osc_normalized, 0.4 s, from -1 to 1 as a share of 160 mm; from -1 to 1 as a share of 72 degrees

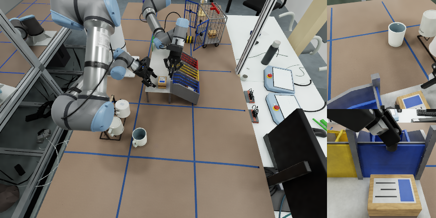R 328 -331 168, 71 -1 -71, -1 -100 0, 87. L 428 -330 247, -18 -62 -77, -96 27 0, 18. Camera 436 -1135 1007, -4 57 -82, 100 7 0

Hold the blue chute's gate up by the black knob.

[0.005, -0.001, -0.001, 0.000, 0.000, 0.000, 0.57, 0.000, 0.008, 0.204, 0.000, 0.000, 0.000, 0.99]
